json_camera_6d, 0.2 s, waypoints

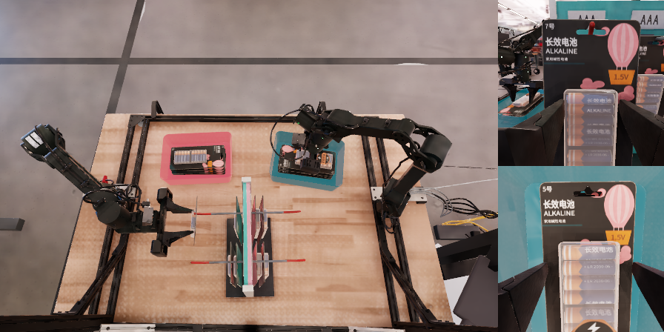R 198 -34 1070, -22 38 90, 17 -89 41, 79. L -159 148 809, 100 -3 -3, 2 91 -42, 50. Camera 1026, -1 -42 -91
{"right": {"position": [0.198, -0.034, 1.070], "rotation": [-0.961, -0.244, -0.128, 0.172, -0.894, 0.413], "gripper": 0.079}, "left": {"position": [-0.159, 0.148, 0.809], "rotation": [-0.043, -0.421, -0.906, 0.017, 0.906, -0.422], "gripper": 0.050}}

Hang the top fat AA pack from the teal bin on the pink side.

{"right": {"position": [0.198, -0.034, 1.071], "rotation": [-0.961, -0.243, -0.130, 0.172, -0.897, 0.408], "gripper": 0.038}, "left": {"position": [-0.154, 0.149, 0.811], "rotation": [-0.043, -0.417, -0.908, 0.017, 0.908, -0.418], "gripper": 0.009}}
